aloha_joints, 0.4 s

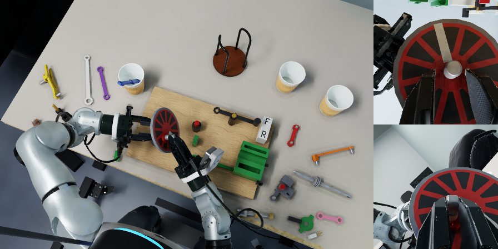R joints -10 -8 25 -12 54 17 21, 264 81 151, 53 81 25, 68 -22 -70, 9. L joints -72 71 -127 15 79 62 57, 270 132 129, 35 -93 -15, 94 35 -1, 26. Camera 61 -52 944, 30 14 -94, 43 -90 0
[-1.262, 1.241, -2.215, 0.264, 1.374, 1.081, 0.993, 0.32, -0.176, -0.144, 0.443, -0.202, 0.942, 0.296, 0.362, 0.11]

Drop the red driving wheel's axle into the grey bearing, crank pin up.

[-1.137, 1.320, -2.051, 0.257, 1.020, 1.074, 1.187, 0.43, -0.176, -0.139, 0.441, -0.199, 0.944, 0.287, 0.366, 0.00]
